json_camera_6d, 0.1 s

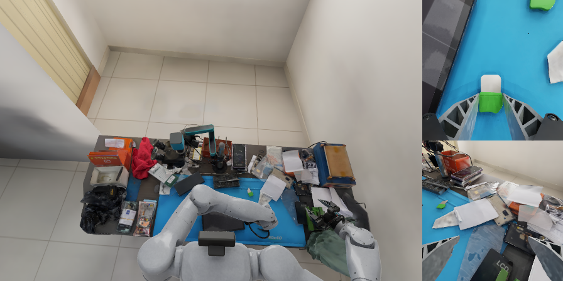R 518 327 1086, -39 -38 84, 87 -44 21, 82. L 237 434 1198, -6 35 93, 90 -39 21, 28. Camera 1273, 0 -47 -88
{"right": {"position": [0.518, 0.327, 1.086], "rotation": [-0.291, -0.813, -0.505, 0.874, -0.441, 0.205], "gripper": 0.082}, "left": {"position": [0.237, 0.434, 1.198], "rotation": [-0.438, -0.850, 0.292, 0.897, -0.389, 0.210], "gripper": 0.028}}

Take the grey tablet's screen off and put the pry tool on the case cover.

{"right": {"position": [0.518, 0.327, 1.086], "rotation": [-0.291, -0.813, -0.505, 0.874, -0.441, 0.205], "gripper": 0.082}, "left": {"position": [0.238, 0.430, 1.188], "rotation": [-0.438, -0.850, 0.293, 0.897, -0.390, 0.209], "gripper": 0.001}}
